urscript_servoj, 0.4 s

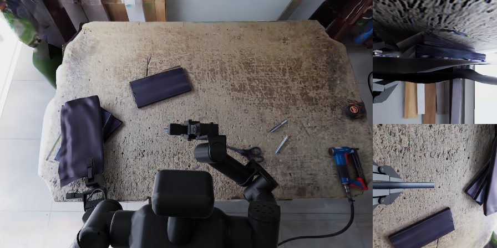R joints -30 -18 52 -121 51 60 83, 421 26 175, 29 46 -84, 94 2 34, 12. L joints 51 31 3 -109 130 -20 -37, 279 452 65, 96 27 1, -1 1 100, 51. Camera 20 -13 1244, 37 2 -93, 5 -100 0
servoj([-0.5169, -0.3166, 0.9003, -2.1056, 0.8818, 1.0392, 1.4528]) # right
rq_move(225) # right
servoj([0.8885, 0.5420, 0.0469, -1.8980, 2.2620, -0.3408, -0.6476]) # left
rq_move(132) # left

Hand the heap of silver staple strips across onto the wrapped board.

rq_move(255) # right
servoj([1.0576, 0.4994, 0.0657, -1.9961, 2.2299, -0.3547, -0.7154]) # left
